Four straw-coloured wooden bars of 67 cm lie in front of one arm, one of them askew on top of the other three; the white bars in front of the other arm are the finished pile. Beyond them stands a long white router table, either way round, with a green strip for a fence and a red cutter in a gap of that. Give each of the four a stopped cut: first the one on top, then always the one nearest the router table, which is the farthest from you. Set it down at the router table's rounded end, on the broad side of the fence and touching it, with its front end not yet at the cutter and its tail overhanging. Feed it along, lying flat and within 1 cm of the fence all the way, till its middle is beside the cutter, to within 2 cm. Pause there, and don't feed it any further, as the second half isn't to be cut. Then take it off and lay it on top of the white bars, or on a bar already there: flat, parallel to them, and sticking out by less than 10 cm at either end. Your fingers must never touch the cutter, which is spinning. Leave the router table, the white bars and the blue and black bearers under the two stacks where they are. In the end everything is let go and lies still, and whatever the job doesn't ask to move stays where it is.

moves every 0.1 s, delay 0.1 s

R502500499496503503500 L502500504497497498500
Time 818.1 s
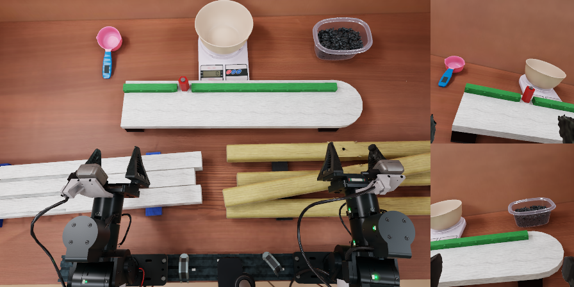C571 R567649294499504600599515500092 L443648293502503600598478499092

R503500499493505505500 L503500508494495495500
R507495498490510509500 L503499514490490492500
R510483496490513511500 L500489518489484489500
R513478496490517513500 L498480520490480487500
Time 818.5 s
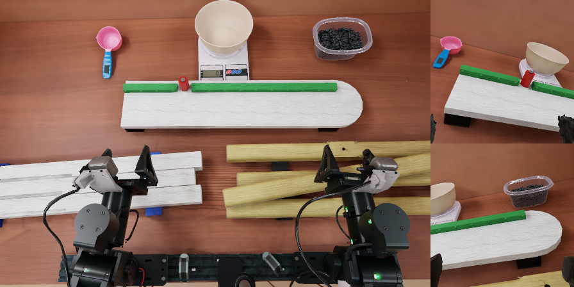C571 R567655293504524597597521491092 L449654297500523597596473506092

R516479497490519513500 L495478522491477486500
R516480497490519514500 L495478522492476485500
R516481497490520514500 L497480522492477485500
R514480498490519515500 L499480523492478484500
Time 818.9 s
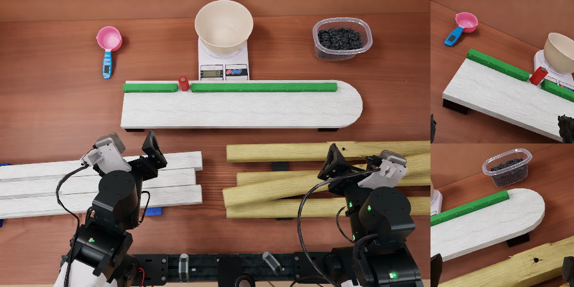C571 R570654291515542589592526472092 L450654302487539591591469526092

R513480499490519515500 L501479524493479483500
R512480499491518515500 L504479525493479483500
R510481500491518515500 L507480526494480483500
R510482501491518514500 L509480527494480483500
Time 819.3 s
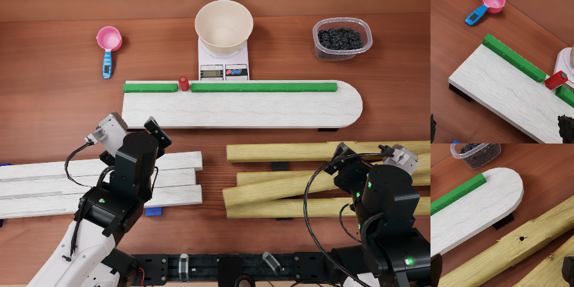C571 R572654289522562576583529452092 L451654308476558578580467550092

R511484502491518514500 L510482527494481483500
R510486502491518514500 L511484528494481483500
R508487502491517515500 L512486528493482482500
R506488502490516515500 L513489528492482482500
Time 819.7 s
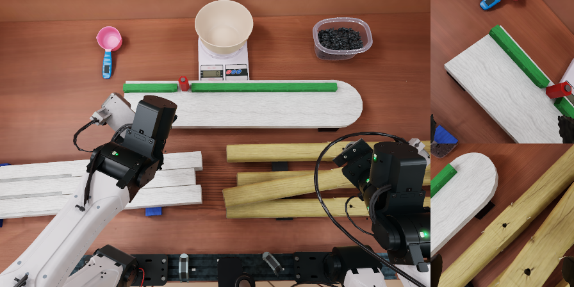C571 R575654287526578557569527432092 L454653315471573562566468568092

R505490503490516515500 L512491529492482482500
R505491504491515514500 L513493529492482483500
R505493504491515514500 L513495529491482483500
R505495504490515514500 L513497529491482483500
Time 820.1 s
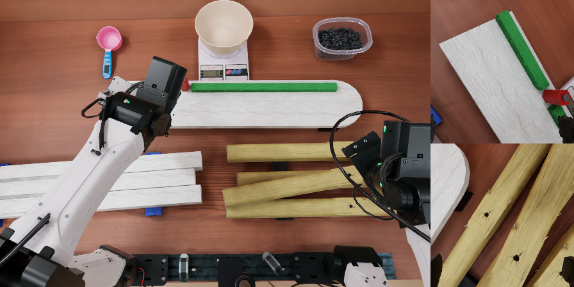C571 R578655285523591536553520417092 L457654321472585544549473583092

R504495504490515514500 L513499529490482483500
R504496505489515514500 L513500528490483483500
R504498505489515513500 L514502529490483483500
R505499506489515513500 L514503529489483484500
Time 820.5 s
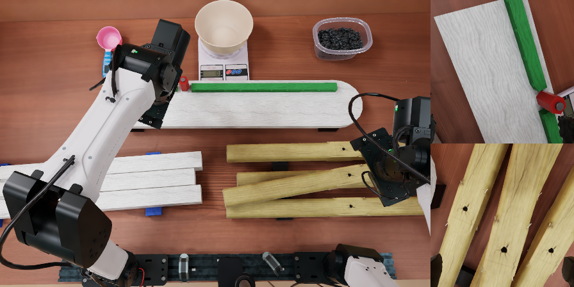C571 R579656283513598514536508407092 L461655328478594525531482594092

R505500505489515513500 L515505528489483484500
R505499506491513511500 L515506528489483484500
R504498507493511509500 L515506527489483484500
R503495507498508506500 L513506526494485485500
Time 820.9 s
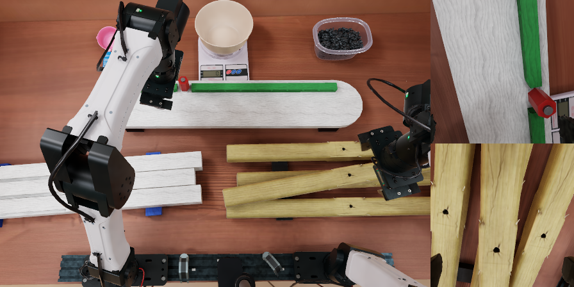C571 R581659283502600496523496403092 L465658335488599505513497599092

R502494508502505503500 L512506523499487485500
R502492508503503501500 L507502514501491489500
R502492507503502500500 L504498508502494493500
R503492507503502500500 L502497506502496496500
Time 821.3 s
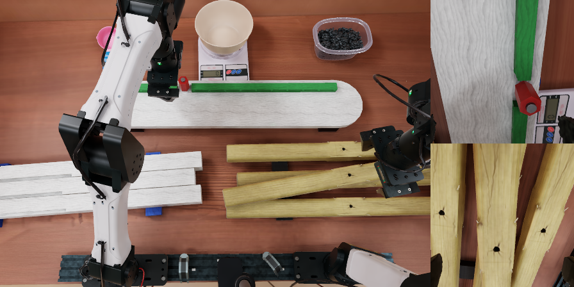C571 R580659283499600495520496402092 L467660339498600502504498600092

R503493507503502500500 L500498505501497498500
R502495505 L499498505
R501498503 L499498506
L498499505
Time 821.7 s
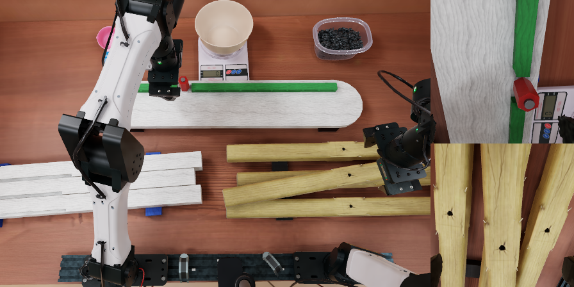C571 R581657285499600498519498402092 L468659340500600503502497600092

L498501503
L499501502
hold
hold
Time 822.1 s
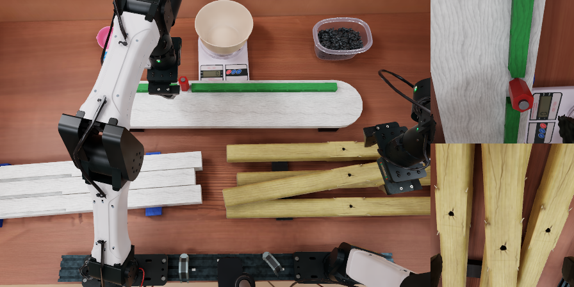C571 R581657285499600498518498402092 L467659341500600504501496600092

hold
hold
R500509499500499499477
R500519499500499499477
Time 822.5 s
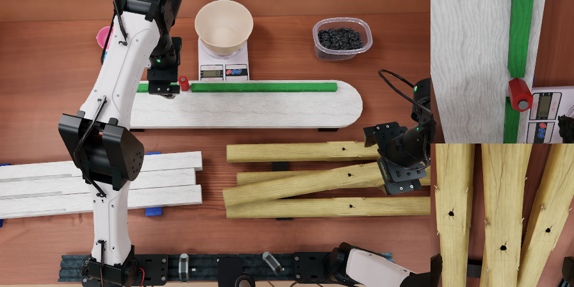C571 R581657285499600498518498402080 L467659341500600504501496600092

R499531496499499500489
R498540491497499500500
R498538490497499500500
R498535490496499500500
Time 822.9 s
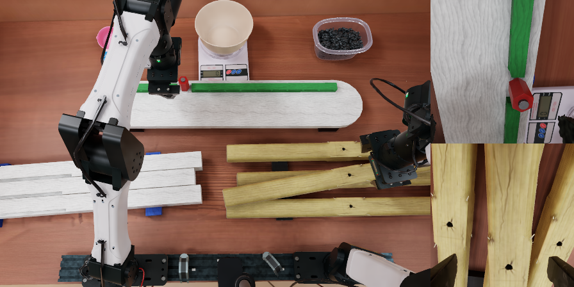C571 R581667286500600500518500402069 L467659341500600503501497600092

R498529491497499500500
R498527491496499500500
R498519491497499500500
R498514491497499500500
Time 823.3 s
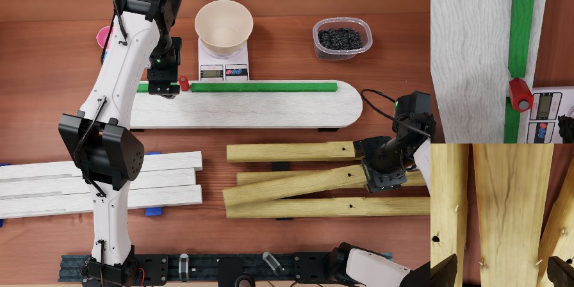C571 R581673286500600499518499402069 L467659341500600503501497600092

R498509492497499500500
R498508493
R498508493
R498508493
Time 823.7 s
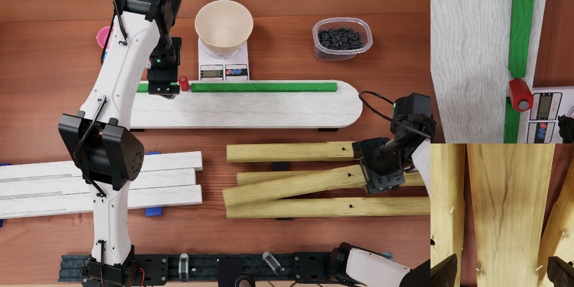C571 R581674285499600499518499402069 L467659341500600503501497600092

R499507494
R499504497
R500502498
hold
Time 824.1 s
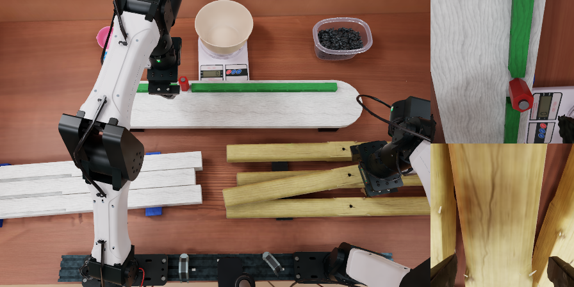C571 R581675284499600497518497402069 L467659341500600503501497600092

hold
hold
hold
R500500500500500500460
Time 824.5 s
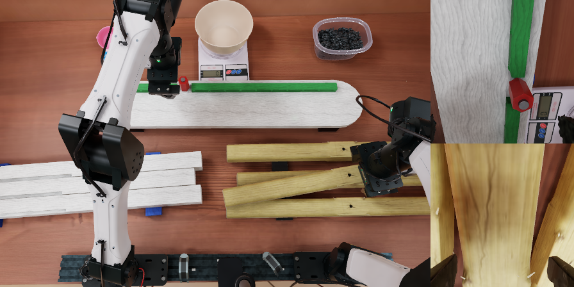C571 R581675283499600497518497402069 L467659341500600503501497600092

R500500500500500500460
R500500500500500500476
R500500498499500500483
R500500498499500500483
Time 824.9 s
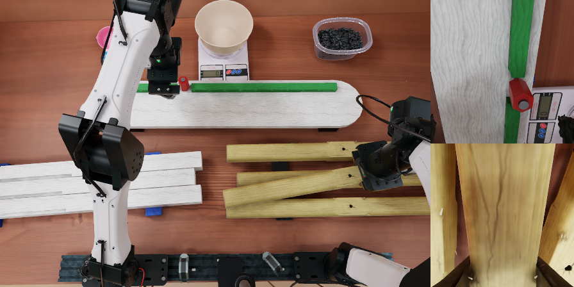C571 R581675284500600498518498402043 L467659341500600503501497600092

R500500498499500500483
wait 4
R500485500
R500470501
R499461521501502499490
R499455551508504499490
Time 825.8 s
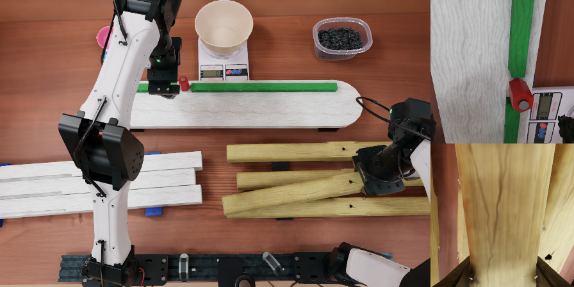C571 R580671280498599488519488402043 L467659341500600503501497600092

R498466575510506498490
R494477579509509498490
R490487577506511499490
R488489576506513500490
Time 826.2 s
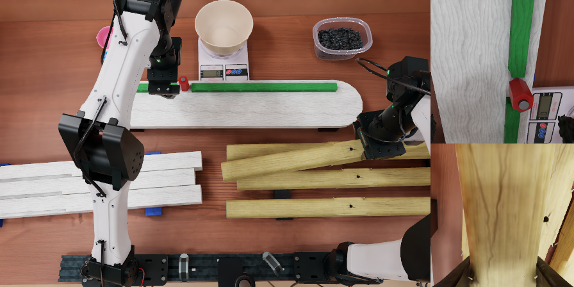C571 R579668306500600491515491401043 L467659341500600503501497600092

R486489577507513500490
R483489578508513500490
R483498565507511500490
R485506553507510500490
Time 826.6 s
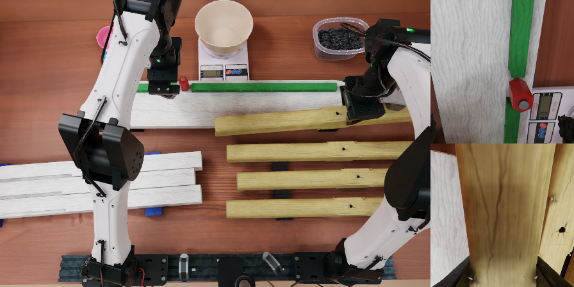C571 R575671326501600492507492401043 L467659341500600503501497600092

R491507532506507501490
R496504521507505501490
R498499516508504500490
R498504513507503500490
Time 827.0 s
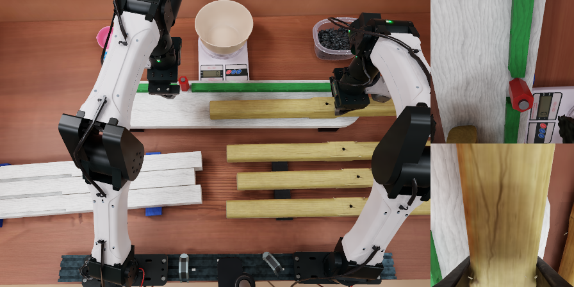C571 R573675330500600491503491400043 L467659341500600503501497600092

R498503511506503500490
R498503511505503500490
R498503511504503500490
R498503511504503500490
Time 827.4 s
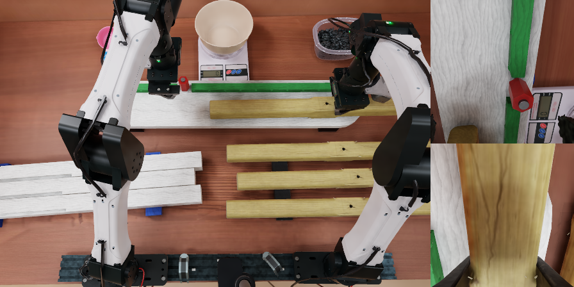C571 R573675330500600492503492400043 L467659341500600503501497600092

R498503511505503500490
R498503511505503500490
R498503511504503500490
R498503511504503500490
R498503511504503500490
R498503517505503501490
R497501524505503502490
R496499530505503503490
R495499535506503504490
R494500534506503504490
R493498533506502505490
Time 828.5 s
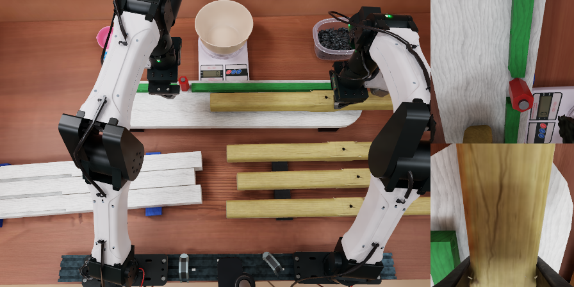C571 R573676336500600493502494400043 L467659341500600503501497600092

R487496527505502505490
R482495522505502505490
R476494518505502505490
R469492517506502505490
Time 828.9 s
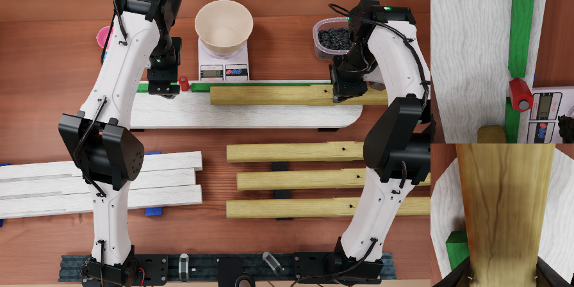C571 R573675339500600492501492400043 L467659341500600503501497600092

R461491517507502505490
R454490516507502505490
R447490516507502506490
R444491516507502506490
